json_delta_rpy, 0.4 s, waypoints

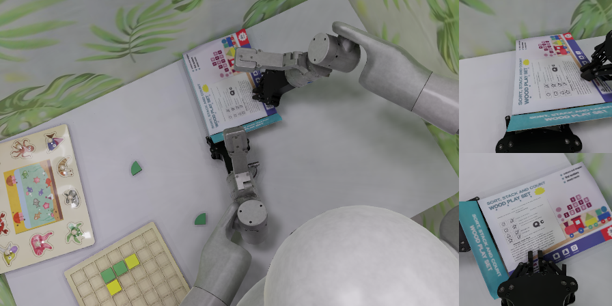R 472 -155 51, 25 45 -86, 89 -45 2, 8. L 434 -50 19, 90 -18 -41, -19 -98 0, 30. Camera 120 92 1124, 23 -11 -97, -44 -90 0

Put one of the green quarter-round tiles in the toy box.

{"right": {"position": {"x": -6.7, "y": 0.7, "z": -7.9}, "rotation": {"roll": -0.3, "pitch": 1.1, "yaw": 0.3}, "grip": 0.14}, "left": {"position": {"x": -31.9, "y": 6.5, "z": 8.9}, "rotation": {"roll": -0.2, "pitch": -0.2, "yaw": -0.1}, "grip": 0.40}}
